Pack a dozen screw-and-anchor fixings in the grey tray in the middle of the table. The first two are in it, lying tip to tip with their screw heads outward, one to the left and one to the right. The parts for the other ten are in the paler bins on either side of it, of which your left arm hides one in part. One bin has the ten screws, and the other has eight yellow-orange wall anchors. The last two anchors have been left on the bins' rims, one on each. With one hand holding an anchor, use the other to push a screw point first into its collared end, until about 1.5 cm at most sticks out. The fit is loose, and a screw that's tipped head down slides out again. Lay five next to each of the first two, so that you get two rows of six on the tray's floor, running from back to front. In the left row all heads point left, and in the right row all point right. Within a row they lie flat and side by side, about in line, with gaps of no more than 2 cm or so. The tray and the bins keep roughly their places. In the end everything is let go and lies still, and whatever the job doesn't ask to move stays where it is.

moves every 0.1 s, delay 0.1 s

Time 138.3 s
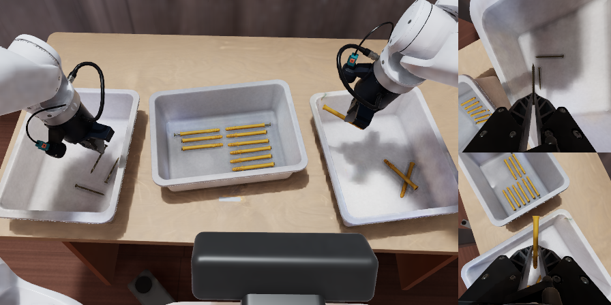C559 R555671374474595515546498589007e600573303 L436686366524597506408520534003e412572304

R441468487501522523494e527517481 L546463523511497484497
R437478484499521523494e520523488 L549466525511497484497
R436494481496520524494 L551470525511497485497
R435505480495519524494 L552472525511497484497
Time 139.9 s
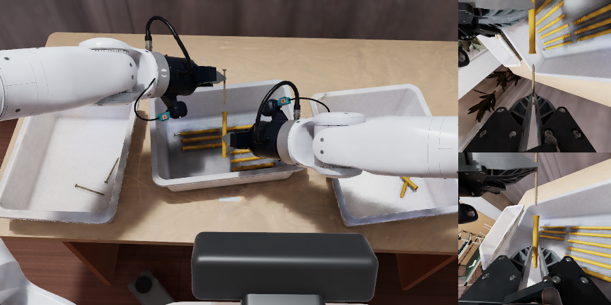C559 R496678367430558542572558539007e601601309 L497661392571554544430558542003e415580310

L499502499
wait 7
L500501499
L499502498500501500497
L500503497
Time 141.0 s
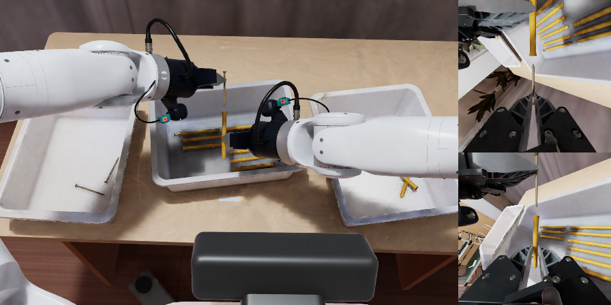C559 R496678367430558542572558539007e601601309 L497661391571554544430558542003e415580309

L499503496
L500502497
L500502497
L500502497
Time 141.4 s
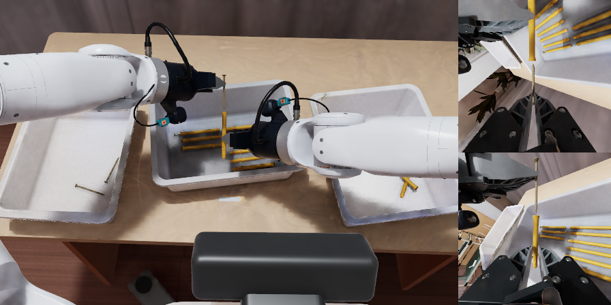C559 R496678367430558542572558539007e601601309 L497662390572554544430558542003e415580309

L500502497
L500502497
L500502497
L500502497
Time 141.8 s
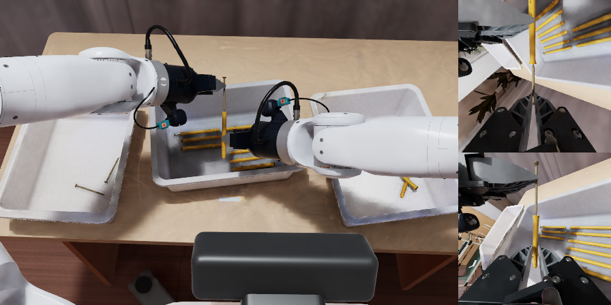C559 R496678367430558542572558539007e601601309 L497663389572554544430558542003e414580309

L500502497
L500502498
hold
hold
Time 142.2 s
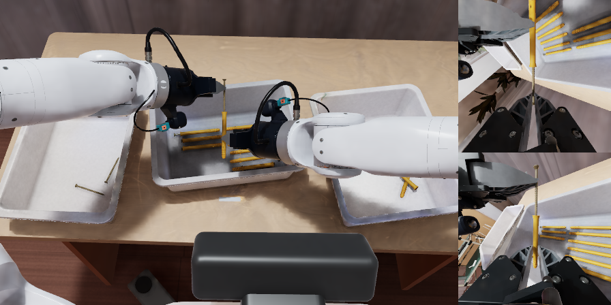C559 R496678367430558542572558539007e601601309 L497664388572554544431558542003e414581309

hold
L500502498
L500503496
L500505493
L500506492
L500507491
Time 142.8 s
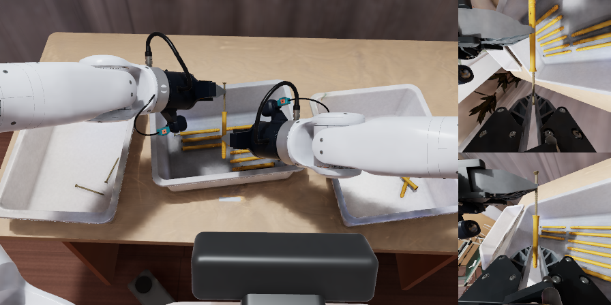C559 R496678367430558542572558539007e601601309 L497665386572554544430558542003e413581308

L500507490
L500507489
L500507489
L500507491
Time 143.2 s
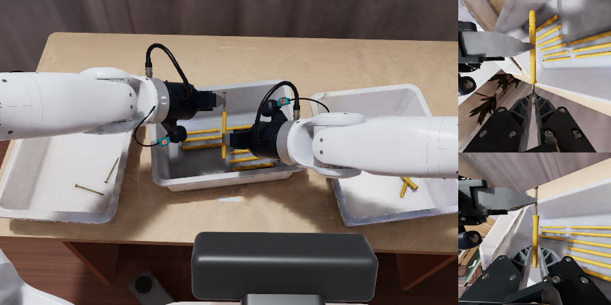C559 R496679367430558542572558539007e600601309 L497667382572554544430558542003e412582308

L500506492
L500505493
L500504494
L500502497500500500514
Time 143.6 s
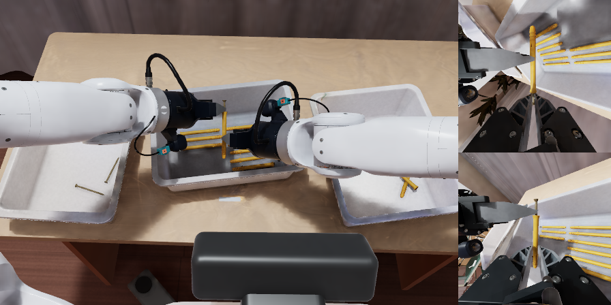C559 R496679367430558542572558539007e600601309 L497670379572554544430558542003e411582307

L500501499500500500514
L500500500500500500510
hold
hold
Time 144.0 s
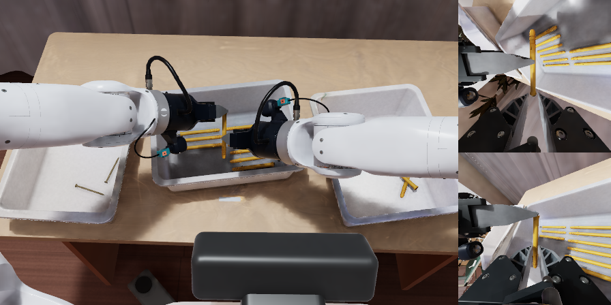C559 R496679367430558542572558539007e600601309 L497670379572554544430558542015e411582307

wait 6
L493494495
L485489491
L472489488494496501500
L464491485488493501500
